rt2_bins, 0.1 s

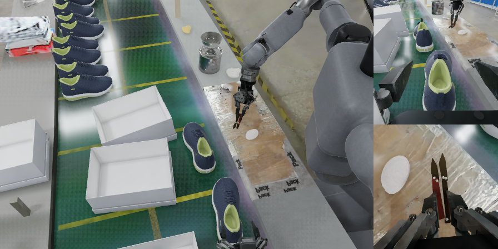R 307 -217 36, 5 36 -93, 98 -18 -1, 17. L 282 324 152, 22 -93 -28, -97 -23 0, 88. Camera 367 700 1039, 13 -63 -76, -98 -20 0

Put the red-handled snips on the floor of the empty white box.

0 146 129 139 130 127 117 255 128 128 128 128 128 128 0
